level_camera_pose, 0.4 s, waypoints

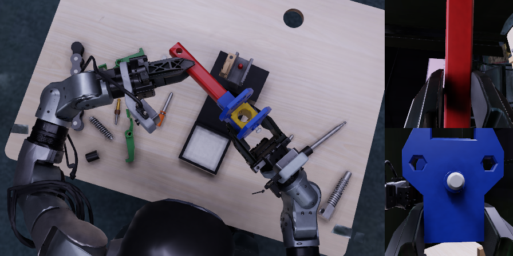R 80 754 143, -61 -41 68, 74 3 67, 40. L -7 757 230, 97 3 23, -1 100 -7, 22. Camera 1082, 0 99 17, 100 0 0
R520689286439459568574503567040 L498689307597503523499600493022

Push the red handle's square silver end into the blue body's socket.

R519689286438459567572502569000 L499689307598501522500600494035
